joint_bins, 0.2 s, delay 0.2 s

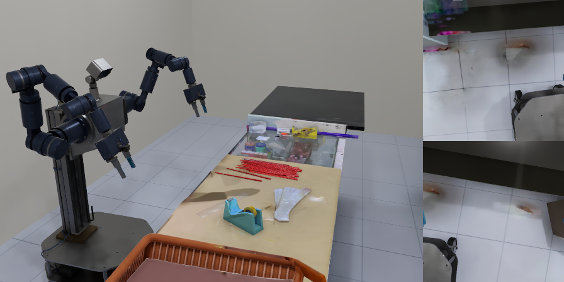R joints 75 77 69 91 9 48 -36, 502 -466 162, 44 4 -90, 11 -99 1, 92. L joints -74 69 59 -93 -146 65 -24, 545 348 179, 34 -5 -94, -14 -99 0, 92. Torso joints 491. Base. Head -1 43. Camera 1226 -1725 799, -27 90 -34, 96 29 0

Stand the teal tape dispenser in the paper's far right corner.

128 128 128 128 128 128 128 254 128 128 128 128 128 128 128 254 128 136 126 129 128 128
